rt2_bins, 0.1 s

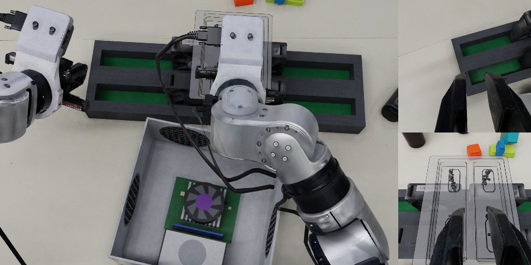R 411 -3 133, 79 -1 -61, -1 -100 0, 22. L 384 210 150, 68 -22 -70, -31 -95 -1, 17. Camera 89 35 721, 34 1 -94, 4 -100 0

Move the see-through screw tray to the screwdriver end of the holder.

0 128 129 127 128 128 128 191 128 128 128 128 128 127 200
